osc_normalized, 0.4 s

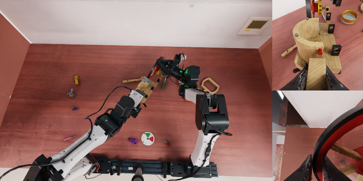R 513 -79 199, 51 86 7, 3 6 -100, 14. L 311 26 181, 71 -40 -58, -55 -83 -10, 20. Camera 47 17 934, 38 2 -93, 4 -100 -1

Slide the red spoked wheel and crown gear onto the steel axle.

[0.011, 0.019, -0.012, 0.002, 0.002, 0.007, 1.00, -0.010, 0.001, -0.008, -0.003, 0.003, 0.000, 1.00]
